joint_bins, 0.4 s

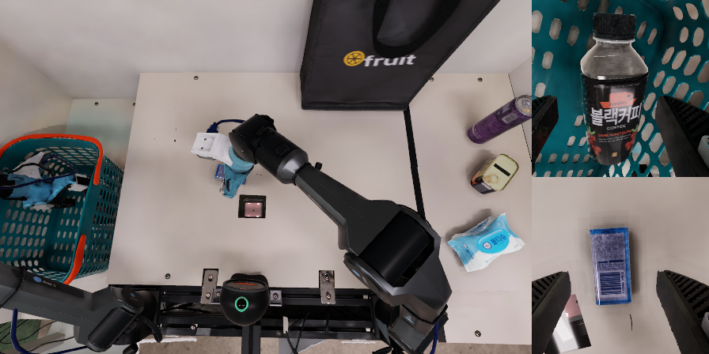R joints 44 123 -99 9 58 -34, 322 80 201, 7 26 -96, 97 -25 0, 73. L joints 50 129 -83 -18 61 41, 275 525 85, 8 -32 -94, 33 -88 33, 83. Camera 118 -10 844, 28 2 -96, 1 -100 -1

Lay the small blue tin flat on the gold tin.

129 137 131 129 116 127 195 124 140 138 120 106 135 227
